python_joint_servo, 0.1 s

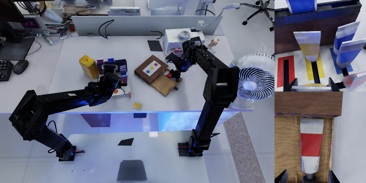R joints 0 109 83 -49 -12 -42, 411 -264 63, 20 19 -96, 70 -71 1, 49. L joints -42 91 48 4 -32 -22, 360 94 99, 81 -6 -59, -8 -100 -1, 35. Camera -121 -16 832, 48 -2 -88, -3 -100 1
right.servo_j([0.005, 1.901, 1.446, -0.854, -0.202, -0.739])
right.gripper.move(0.049)
left.servo_j([-0.737, 1.580, 0.829, 0.070, -0.557, -0.379])
left.gripper.move(0.035)

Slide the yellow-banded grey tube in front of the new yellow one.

right.gripper.move(0.050)
left.servo_j([-0.723, 1.595, 0.846, 0.075, -0.549, -0.375])
left.gripper.move(0.024)
